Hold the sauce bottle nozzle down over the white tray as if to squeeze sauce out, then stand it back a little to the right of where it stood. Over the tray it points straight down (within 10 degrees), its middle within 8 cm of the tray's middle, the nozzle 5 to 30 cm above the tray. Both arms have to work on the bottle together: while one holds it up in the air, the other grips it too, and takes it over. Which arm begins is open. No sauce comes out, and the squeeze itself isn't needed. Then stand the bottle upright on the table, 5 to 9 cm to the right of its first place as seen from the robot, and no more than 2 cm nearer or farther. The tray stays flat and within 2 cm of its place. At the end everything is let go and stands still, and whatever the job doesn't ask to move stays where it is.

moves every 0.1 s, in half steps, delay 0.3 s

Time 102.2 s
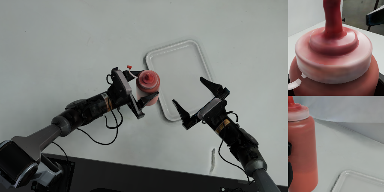C575 R539800337440519578579497562100 L509806341582529549551498414069

R586476482501538504500 L491566483504492499490
R575482486501534504500 L496554488504494499490
R575482486501534504500 L499548492506498501490
R573484486501534504500 L501542494
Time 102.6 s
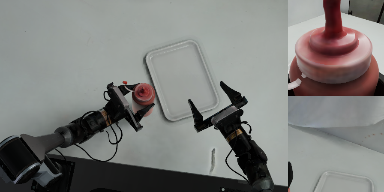C575 R549795334453515587587497548100 L506817337579530554557499418069

R557490491499526504500 L501530496
R551494492496524503500 L501524494
R545494493498522502500 L501520494
R543494493498520502500 L501518494
